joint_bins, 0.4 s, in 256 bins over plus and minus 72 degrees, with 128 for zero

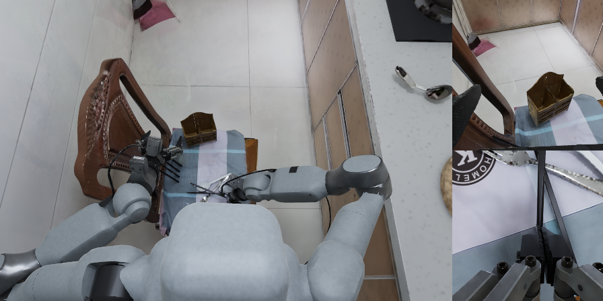R joints 5 59 -91 97 71 -32 9, 336 1 58, 10 30 -95, 95 -30 0, 5. L joints 74 -23 -14 -142 -71 20 -47, 452 213 417, 88 -11 -46, -13 -99 -1, 100. Camera 4 -3 1379, 38 1 -92, 5 -100 1

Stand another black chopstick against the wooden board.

123 119 144 137 170 132 152 0 128 128 128 128 128 128 128 255
